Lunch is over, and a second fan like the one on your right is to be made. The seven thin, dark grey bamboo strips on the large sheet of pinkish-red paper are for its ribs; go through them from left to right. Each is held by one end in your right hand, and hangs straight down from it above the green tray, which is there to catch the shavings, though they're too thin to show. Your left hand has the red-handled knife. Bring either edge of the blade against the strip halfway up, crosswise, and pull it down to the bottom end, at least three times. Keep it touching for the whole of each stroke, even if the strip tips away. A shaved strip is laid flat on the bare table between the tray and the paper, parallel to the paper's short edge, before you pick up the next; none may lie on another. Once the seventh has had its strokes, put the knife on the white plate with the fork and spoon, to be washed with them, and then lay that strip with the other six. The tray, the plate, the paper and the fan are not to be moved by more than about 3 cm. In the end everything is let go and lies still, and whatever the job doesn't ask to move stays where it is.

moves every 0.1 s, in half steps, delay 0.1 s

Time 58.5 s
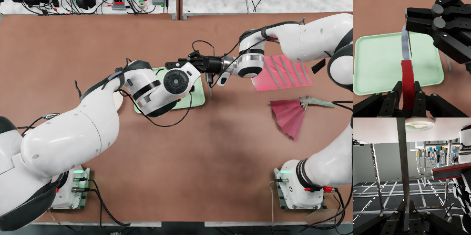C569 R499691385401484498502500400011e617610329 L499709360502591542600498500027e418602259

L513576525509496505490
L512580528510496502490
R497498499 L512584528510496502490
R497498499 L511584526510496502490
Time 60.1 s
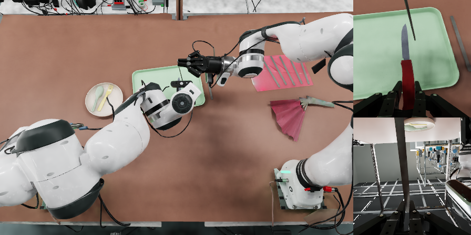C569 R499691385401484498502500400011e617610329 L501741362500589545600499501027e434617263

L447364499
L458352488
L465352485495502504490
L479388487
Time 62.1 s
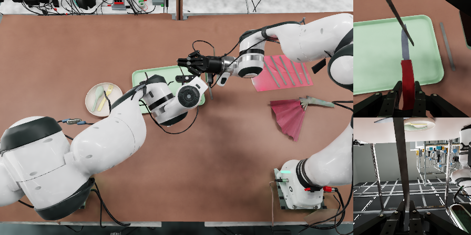C569 R499691385401484498502500400011e617610329 L508731360501591542600499501027e432614263

L514590527508498503490
L481574526507498501490
L448558525507496501490
L423506525505496502490
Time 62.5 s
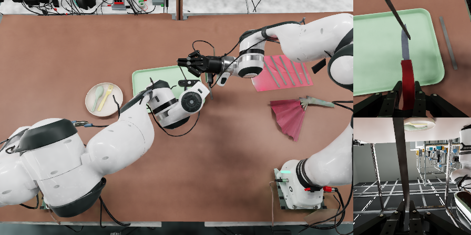C569 R499691385401484498502500400011e617610329 L510739361501590544600499500027e436618264

L409460522503496503490
L406416515
L408388503
L409380492
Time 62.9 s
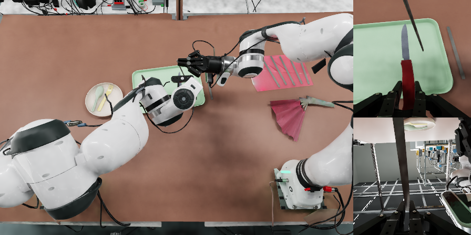C569 R499691385401484498502500400011e617610329 L502733366500588547600498503027e432615262

L412380484495502504490
L420384482495502504490
L427384484495502504490
L445426485495502504490
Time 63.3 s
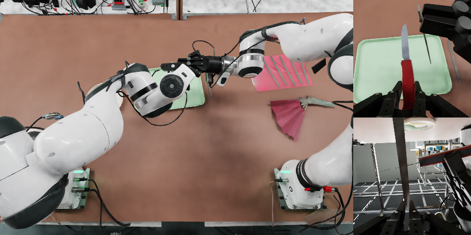C569 R499691385401484498502500400011e617610329 L493712366500588547600498503027e419603259

L463464486
L476496491
L481506497
L486504502502502506490
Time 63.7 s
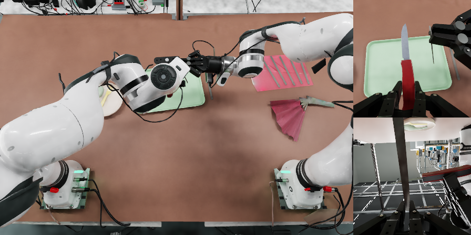C569 R499691385401484498502500400011e617610329 L489705364500590544600498503027e411597259

L488502503504502505490
L491498504
L493498505
L495498504
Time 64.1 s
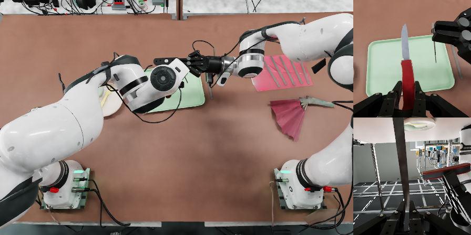C569 R499691385401484498502500400011e617610329 L488705363499590545600500502027e411597259

L500498504
L500498504
L502498504
L502498504
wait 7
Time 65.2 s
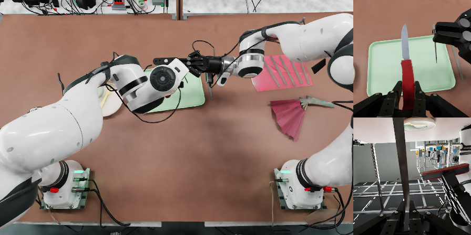C569 R499691385401484498502500400011e617610329 L487705364499589545600500502027e411597259

hold
hold
hold
hold
